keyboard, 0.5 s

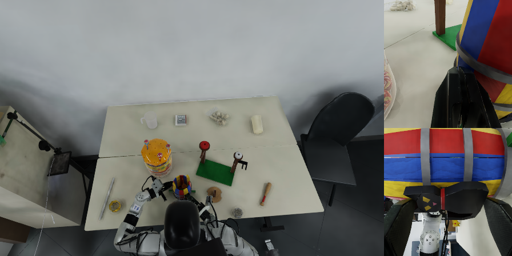R -18 1089 318, -71 4 71, 2 100 -3, 63. L -102 1085 397, 83 17 53, 54 0 -84, 0. Camera 1159, 0 82 57, 100 0 0

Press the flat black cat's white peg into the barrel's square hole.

R> a1 f1 x41
